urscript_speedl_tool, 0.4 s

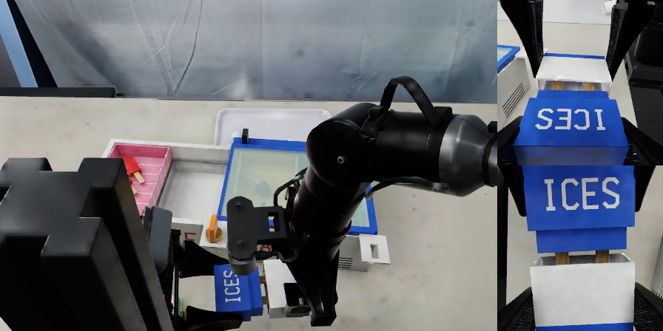R 49 451 299, -18 98 5, -10 -7 99, 63. L -24 465 293, 96 27 10, 10 3 -99, 63. Camera 592, 0 66 75, 100 0 0

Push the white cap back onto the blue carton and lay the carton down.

speedl(in_tool([0.025, 0.004, 0.004, 0.04, -0.01, 0.02]), a=5) # right
rq_move(199) # right
speedl(in_tool([0.000, 0.000, 0.000, 0.00, 0.00, 0.00]), a=5) # left
rq_move(197) # left
